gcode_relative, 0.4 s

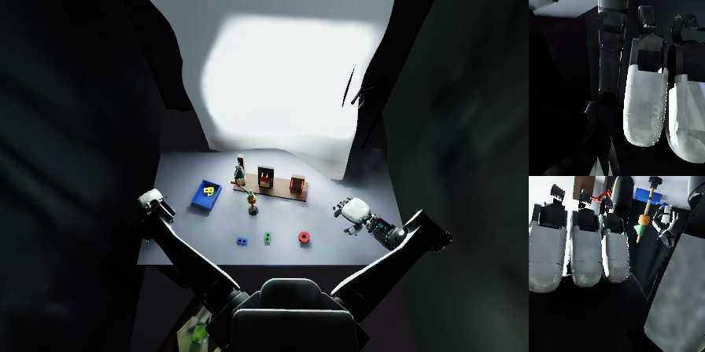R 347 -244 107, -23 65 -73, -82 -53 -22, 55, tips 42 116 75, 45 36 81, 22 79 11, 36 77 -2, 48 77 -19. L 403 531 24, 30 -26 -92, 63 78 -1, 33, tips 19 -102 81, 20 -43 83, 16 -73 18, 32 -72 8, 49 -71 -4. Camera -127 50 1248, 51 3 -86, 6 -100 0

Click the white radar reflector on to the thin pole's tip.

T1 G91 G1 X0.0 Y0.0 Z0.0 A0.0 B0.0 C0.0 S60.0
T2 G91 G1 X0.9 Y-0.9 Z-9.2 A0.0 B0.0 C0.0 S35.2
